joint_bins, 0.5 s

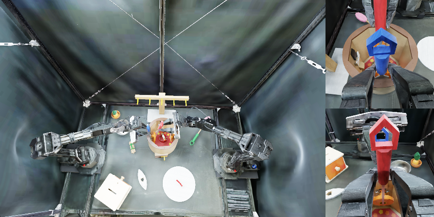R joints -34 -6 30 105 40 -116, 141 -4 300, -11 98 -17, 99 11 1, 18. L joints 25 -20 34 -35 21 42, 132 69 266, 13 -84 -53, -99 -15 -2, 17. Camera -204 -17 1252, 44 0 -90, 3 -100 1

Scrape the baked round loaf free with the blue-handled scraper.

128 126 123 119 126 140 0 127 128 117 140 139 115 0
